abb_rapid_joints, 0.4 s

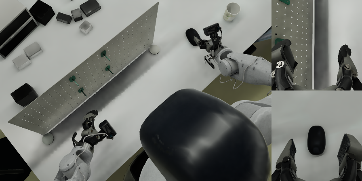R joints -132 -19 99 -94 -7 15 -20, 379 -587 107, 87 -29 -39, -31 -95 0, 85. L joints 36 -30 -8 -113 83 -10 -5, 390 73 167, 43 -74 -51, -77 0 -64, 84. Camera 140 91 1248, 21 -20 -96, -68 -73 0
T_ROB_R: MoveAbsJ [-132.2,-19.5,98.8,-94.3,-7.4,15.2,-20.2], vmax, fine, tool0;
T_ROB_R: g_MoveTo 85.1;
T_ROB_L: MoveAbsJ [36.5,-30.1,-8.4,-112.9,83.2,-9.6,-4.7], vmax, fine, tool0;
T_ROB_L: g_MoveTo 84.1;

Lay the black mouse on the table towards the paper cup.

Stop;
